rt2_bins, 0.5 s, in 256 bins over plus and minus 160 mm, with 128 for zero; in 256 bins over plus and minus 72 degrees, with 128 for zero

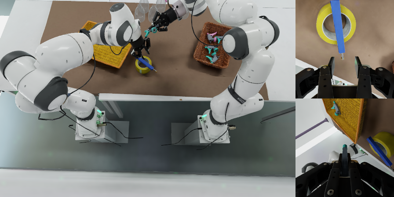R 471 21 213, -44 82 -35, -30 -51 -81, 13. L 310 52 172, -7 -35 -93, 70 -68 20, 41. Camera -278 19 1054, 33 1 -94, 3 -100 0

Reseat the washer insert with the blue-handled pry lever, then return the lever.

0 118 92 123 113 198 82 254 117 111 83 129 138 130 137
